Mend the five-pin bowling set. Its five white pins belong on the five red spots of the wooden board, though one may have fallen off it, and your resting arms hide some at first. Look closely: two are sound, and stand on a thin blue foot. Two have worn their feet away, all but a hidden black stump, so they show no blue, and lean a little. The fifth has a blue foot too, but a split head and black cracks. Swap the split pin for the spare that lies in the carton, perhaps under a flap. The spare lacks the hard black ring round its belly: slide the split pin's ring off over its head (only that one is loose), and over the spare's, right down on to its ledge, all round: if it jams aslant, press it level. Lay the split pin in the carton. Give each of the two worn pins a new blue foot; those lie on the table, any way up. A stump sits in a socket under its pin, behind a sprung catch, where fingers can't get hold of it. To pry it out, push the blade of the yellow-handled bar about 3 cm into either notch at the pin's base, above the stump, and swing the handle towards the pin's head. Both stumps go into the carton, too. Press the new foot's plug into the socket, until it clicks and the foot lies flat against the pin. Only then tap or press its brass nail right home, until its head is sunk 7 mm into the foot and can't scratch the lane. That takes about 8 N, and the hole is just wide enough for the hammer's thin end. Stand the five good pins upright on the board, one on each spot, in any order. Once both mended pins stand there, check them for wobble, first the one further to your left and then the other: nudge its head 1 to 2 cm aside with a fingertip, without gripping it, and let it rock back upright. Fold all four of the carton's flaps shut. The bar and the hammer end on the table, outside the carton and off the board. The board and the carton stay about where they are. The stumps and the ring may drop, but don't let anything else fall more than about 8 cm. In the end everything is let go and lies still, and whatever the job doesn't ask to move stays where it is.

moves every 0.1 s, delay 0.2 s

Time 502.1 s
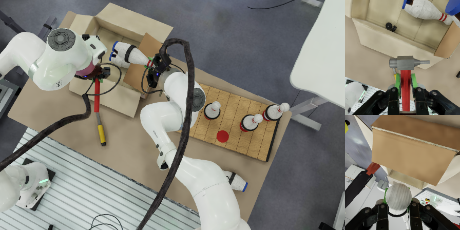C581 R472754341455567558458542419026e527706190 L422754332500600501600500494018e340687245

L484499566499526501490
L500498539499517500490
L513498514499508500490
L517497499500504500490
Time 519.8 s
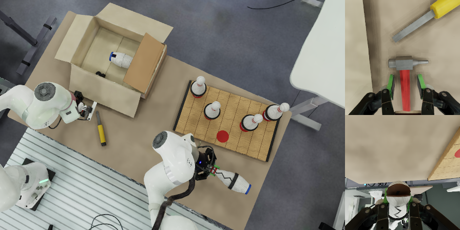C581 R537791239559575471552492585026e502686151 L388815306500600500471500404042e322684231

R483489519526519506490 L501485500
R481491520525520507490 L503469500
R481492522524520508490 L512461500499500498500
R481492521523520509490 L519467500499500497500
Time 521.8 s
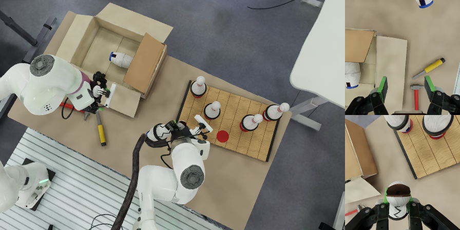C581 R496768284484580557553556436026e499685136 L433761306526596492471500404072e324684232

R480489524507516527490 L528474501498500496507
R482488524507516528490 L528475501498499496500
R485490522505513525490 L525479502498499497506
R487491519504510522490 L522481502499500498500
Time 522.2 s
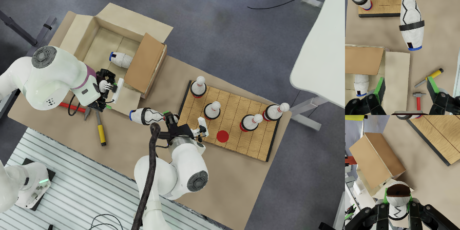C581 R488763293470565570508575435026e502685141 L444749306533594490471500404079e329684235

R492493514502507516490 L515487501499500498500
R495496509502505510490 L511492501
R499500504501503505490 L504498501
R501500502 L503501501
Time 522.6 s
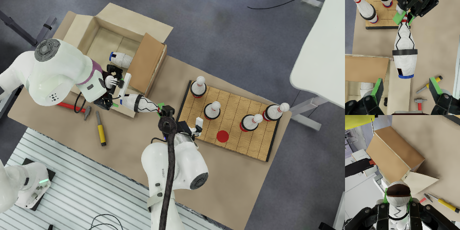C581 R483760298463554576483576438026e503685146 L451743306536593489471500404082e333684237

R503501501 L501502501
R502501501 L501502501
R502501501 L501501501
R502501501 L501501501
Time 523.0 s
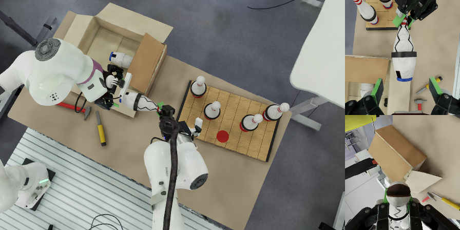C581 R483760299463552577481577439026e503685147 L451743306536593489471500404082e333684238

hold
hold
hold
hold
hold
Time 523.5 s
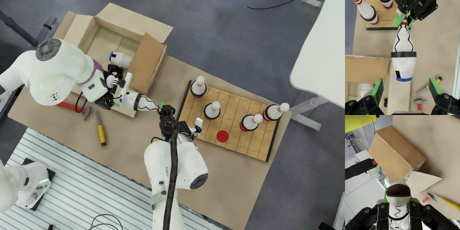C581 R483760299463552577481577439026e503685147 L451743306536593489471500404082e334685238

hold
L505514500500501499500
L511528500499501498500
L512530500
L510523499
L507515497
L507517497500501498500
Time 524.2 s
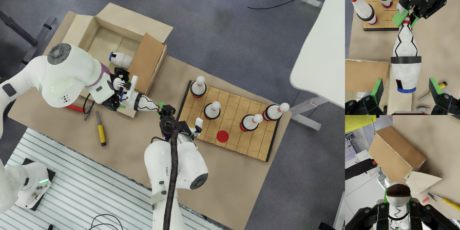C581 R483760299463552577481577439026e503686147 L455753307537592488470500405082e337685239

L505512499
L503508499
L503506498
L504509498
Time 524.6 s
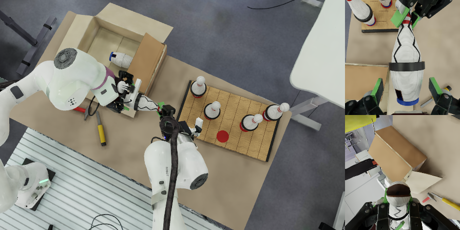C581 R483760299463552577481577439026e503686147 L457758306538592488470500405082e338685240

L504509499
L503506499
L502506498
L503507498
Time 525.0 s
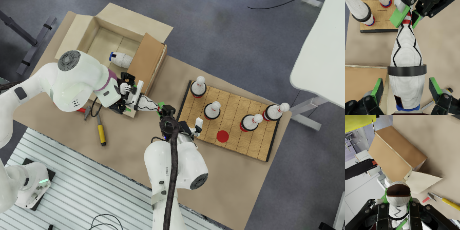C581 R483760299463552577481577439026e503686147 L459762306538592488470500405082e339686240

L502505499
L501502499500500500460
L500499499500500500460
L500499499500500500460
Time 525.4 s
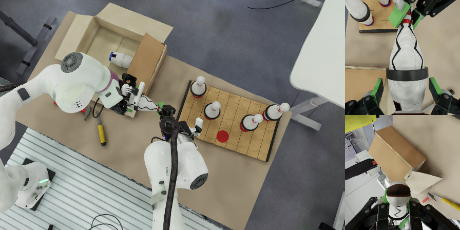C581 R483760299463552577481577439026e503686147 L460764305538592488470500405079e340686241

L499499500500500500460
L499500500500500500460
L499500500500500500460
L499500500500500500460
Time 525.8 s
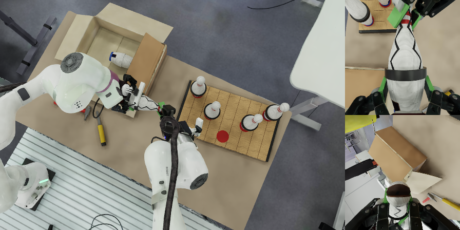C581 R483760299464552577481577439026e503686147 L460764305538592488469500405064e340686240

hold
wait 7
R500500500500500500540
R500500500500500500540
R500500500500500500540
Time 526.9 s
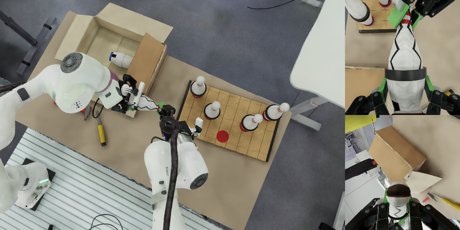C581 R483760299463552577481577439026e503686147 L459764305538592488469500405064e340686240

R502501500499500499540
R502501500499500499540
R501501500500500500531
R500501500500500500522
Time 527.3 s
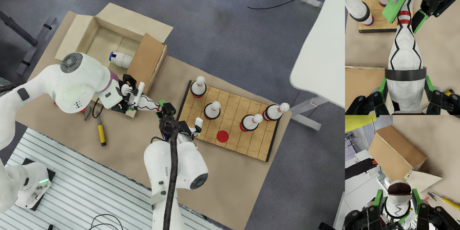C581 R483760299463553576481576438061e503685147 L459764305538592488469500405064e340686240

R500501500500500500514
R500500501500500500505
hold
hold
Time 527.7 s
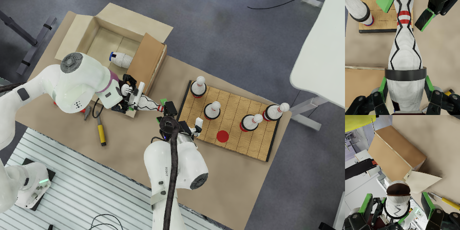C581 R483760299463553577481576438083e503685147 L459764305538592488469500405064e340686240

hold
hold
hold
hold
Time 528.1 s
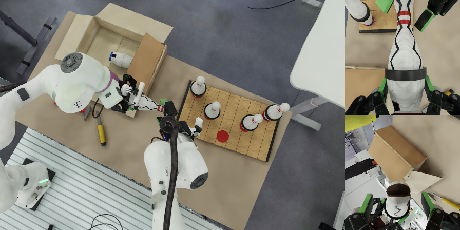C581 R483760299463552577481577438083e503686147 L460764305538592488469500405064e340686240

hold
R486501505500501499500
R472501510499502498500
R477502508
R483501507
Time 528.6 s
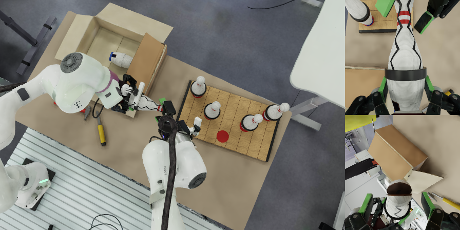C581 R478760301464553577481577438083e503686149 L460764305538592488469500405064e340686240

R485500507500501500500
R477500509
R486502505
R493500504500501500500
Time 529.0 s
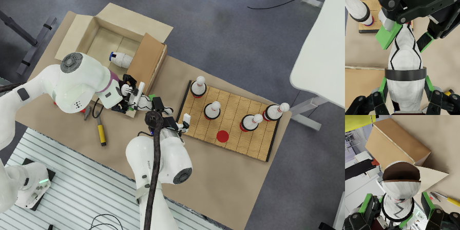C581 R469761304466554577481576438083e501687154 L459764305538592488469500405064e340686240

R493499503
R488500504
R490501503500501499500
R493500503
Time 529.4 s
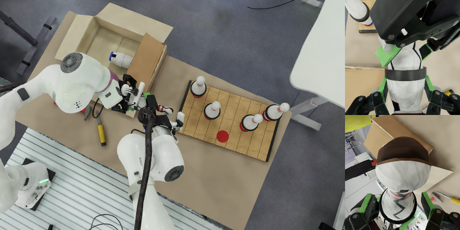C581 R466761305467554577481576438083e500687157 L459764305538592488469500405064e340686240

R492499502
R493500502
R493500503499501499500
R495500502
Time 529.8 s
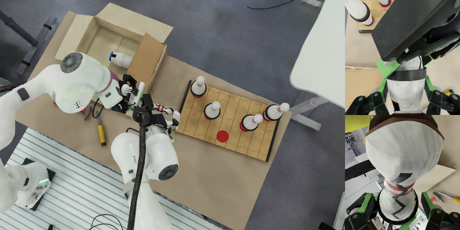C581 R463761306468554578481577439083e500688159 L459764305538592488469500405064e340686240

R496500500500500500460
R500500499500500500460
R501498500500500500460
R499499499500500500460
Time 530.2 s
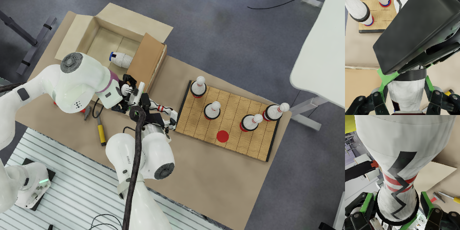C581 R462761307469555578481577439072e499688160 L459764305538592488469500405064e340686240

R499500499500500500460
R499499499500500500460
hold
hold
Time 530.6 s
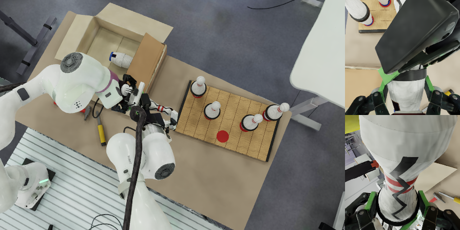C581 R462761307469555578481577438072e499688160 L459764305538592488469500405064e340686240

hold
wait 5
L491500503
L482500506
L464501512
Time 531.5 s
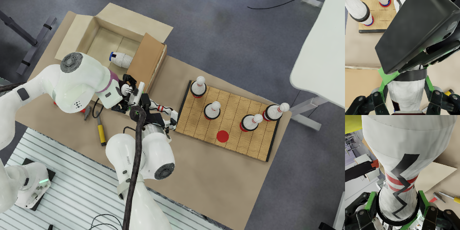C581 R462761307469555578481576438072e499688160 L459764305538592488469500405064e338686240

R503501501 L453502516
R502501500 L445502517
L445501515
L444502516
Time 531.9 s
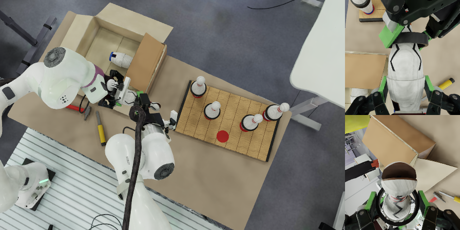C581 R462761307469555578481576438072e499688160 L442764311538592488470500405064e331684237

L444502516
L445496521
L444491526501500501490
L453481539503499501490
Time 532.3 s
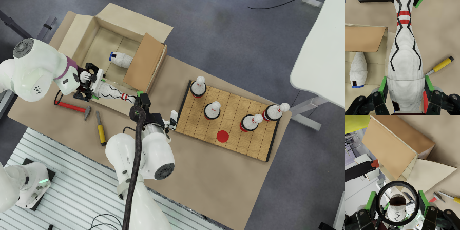C581 R462761307469555578481576438072e499688160 L419764319538592488470501405064e321684233

L463476548504498501490
L482495558506497502490
L494520563508496503490
L509541562510496503490
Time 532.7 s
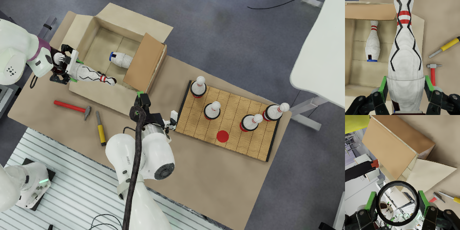C581 R462761307469555578481576438072e499688160 L402757339538592496473507404064e322684236

L512541558510496502490
L512540555509496502490
L512541555509496502490
L513542555509496502490
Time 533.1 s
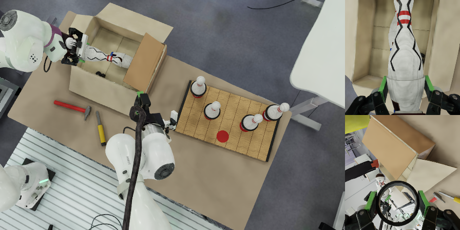C581 R462761307469555578481576438072e499688160 L407774363534593512479520404064e336688249

L513542556509496501490
L510540545507497501490
L508538535506498501490
L504532517503499500490
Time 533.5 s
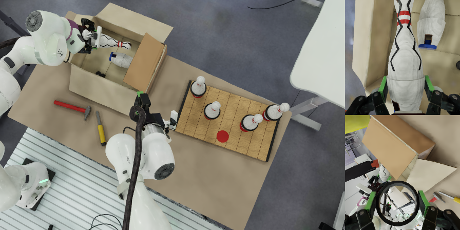C581 R462761307469555578481576438072e499688160 L412793385530592526484531406064e350695262

L501529508
L498522502
L499515502
L500510500
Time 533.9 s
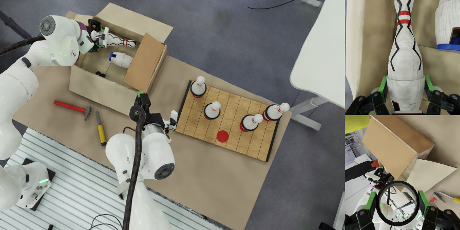C581 R462761307469555578481576438072e499688160 L413805390530591528485534407064e356701269

L499507500
L499503501500500500514
L499501501500500500512
L499500501500500500512
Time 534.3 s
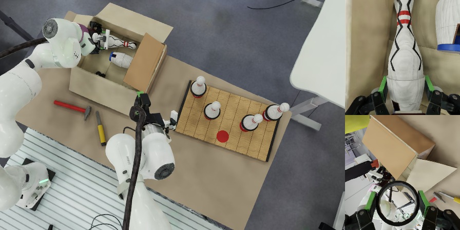C581 R462761307469555578481576438072e499688160 L413808389530591528485534407064e356703270

L499501501500500501506
L498502500
L498502500
L499502500
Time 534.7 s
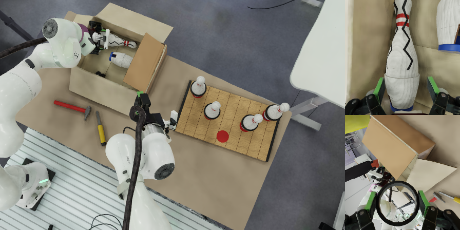C581 R462761307469555578481576438072e499688160 L413808390530591529485534407076e357703270

hold
hold
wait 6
L495478490
L491456480
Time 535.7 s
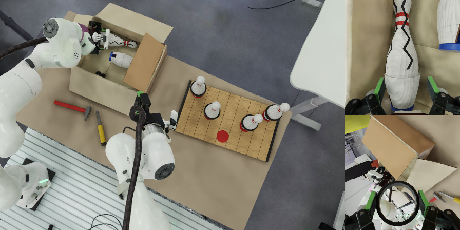C581 R462761307469555578481576438072e499688160 L413808390530591529485534407076e355701269

L507451466489505497500
L525468459478510496500
L535486469478510496506
L534489477483508496506
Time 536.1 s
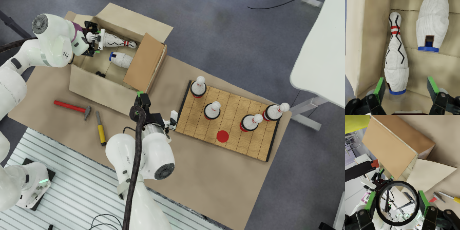C581 R462761307469555578481576438072e499688160 L416793375533594510478518404076e351696264

L523491481488505497505
L515490489492503498500
L507494498497501498500
L504497500
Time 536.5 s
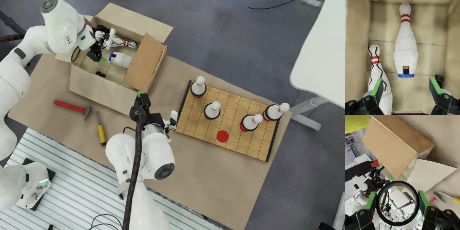C581 R462761307469555578481576438072e499688160 L426791367536593489471500404082e353699268

L501497502
L501497502
L501497502
L501497502
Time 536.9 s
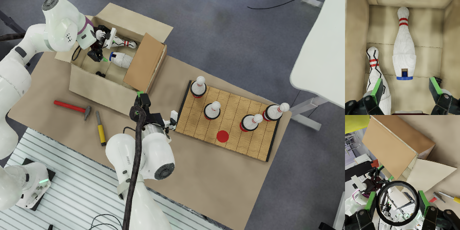C581 R462761307469555578481576438072e499688160 L427791366536592487470499405082e353700269

L501498501
hold
hold
hold
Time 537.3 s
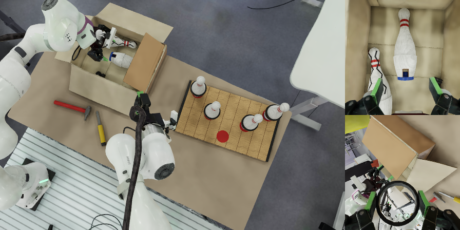C581 R462761307469555578481576438072e499688160 L427790367537592488470500404082e353700269

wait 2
L505513498
L511527497500501498500
L512529498
L510524500
L507515499
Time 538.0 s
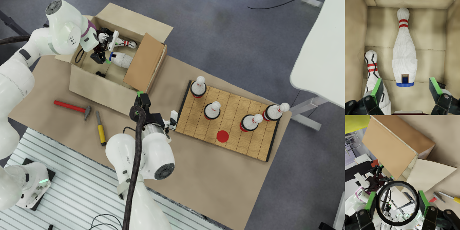C581 R462761307469555578481576438072e499688160 L430799366539591488470500405082e355701270

L508516498
L505513500
L505509500
L504507500
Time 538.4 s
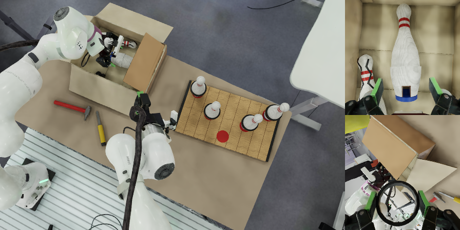C581 R462761307469555578481576438072e499688160 L433805365539591488470500405082e357704271

L505510499
L504510500
L503507500
L503506500
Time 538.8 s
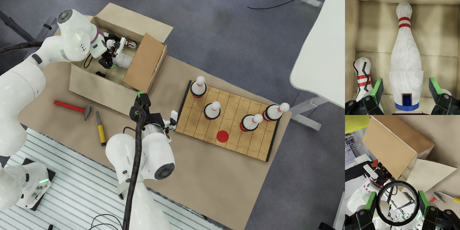C581 R462761307469555578481576438072e499688160 L434808365539591488470500405082e358705272

L504507500
L503506500
L502503501500500500460
L501500501499500500460
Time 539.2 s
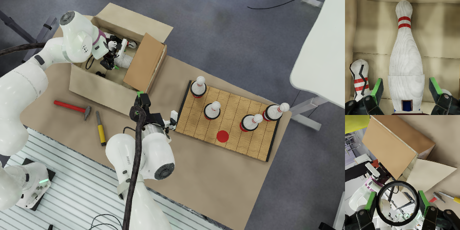C581 R462761307469555578481576438072e499688160 L435810364539591488470500405082e359706273

L500500501499500500460
L500501501500500500460
L500501501500500500460
L500501501500500500460
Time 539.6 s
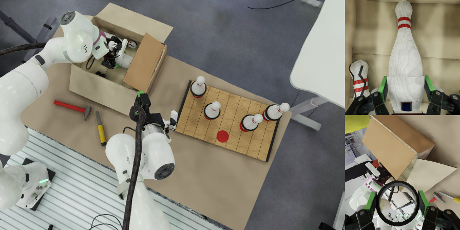C581 R462761307469555578481576438072e499688160 L436810364539591487470500405065e359706273

L500501500500500500460
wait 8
L482478507
L464456513
L451437514
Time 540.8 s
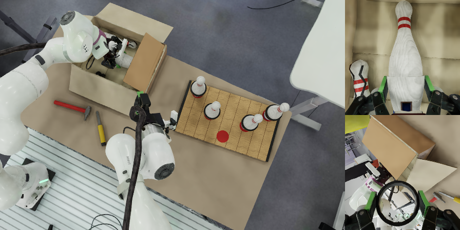C581 R462761307469555578481576438072e499688160 L434809366539591488470500405065e357704272

L454438511
L463445510
L465444511
L476433504499501499490
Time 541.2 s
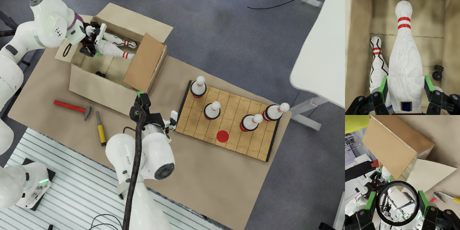C581 R462761307469555578481576438072e499688160 L415785372539591488470500405065e348699269

L488428499
L504446472499501498490
L509465450498501497490
L511493431498500496490
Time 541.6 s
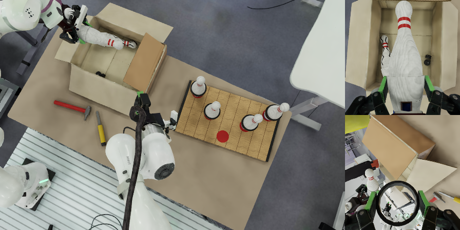C581 R462761307469555578481576438072e499688160 L410758372541590487469500405065e342694264

L510505431500500496490
L511516430500500496490
L511515430499500496490
L509510439499500497490
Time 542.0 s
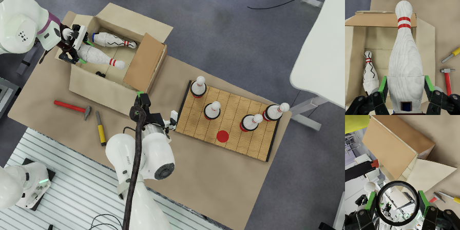C581 R462761307469555578481576438072e499688160 L415759343546587484467499405065e333686247

L508509448500500497490
L506505465
L504504475
L501499490
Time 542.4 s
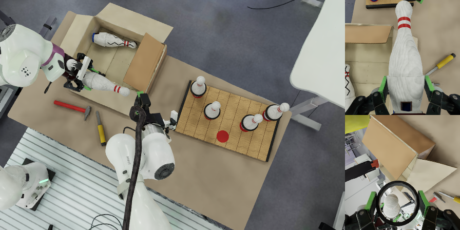C581 R462761307469555578481576438072e499688160 L419764321549585482467500406065e325684234

L500498496
L499497499
L499497498
L499497498
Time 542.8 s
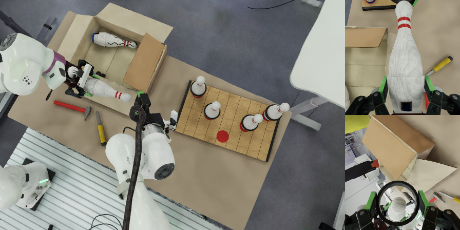C581 R462761307469555578481576438072e499688160 L419764319549585483467500406065e323684231

L499497498
L499498498
hold
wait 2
L514501496499500498490
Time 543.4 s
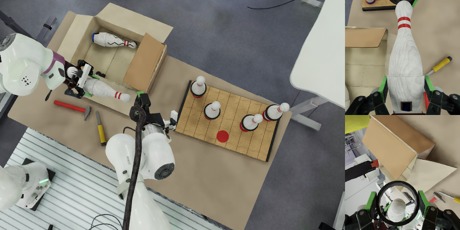C581 R462761307469555578481576438072e499688160 L419764319549585483467500406065e323684231

L529503492499500496490
L525504494499500497490
L523502496
L525497494
L530497491
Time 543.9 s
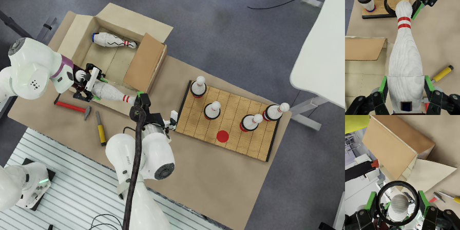C581 R462761307469555578481576438072e499688160 L428765316552583482467500406065e325684232

L532501492
L530501493
L529498492
L529499492
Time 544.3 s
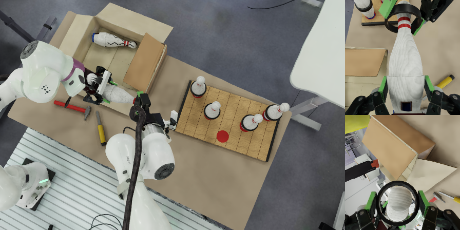C581 R462761307469555578481576438072e499688160 L440764311552583481467500406065e329684234

L528500494
L526500493
L521500495
L514499498
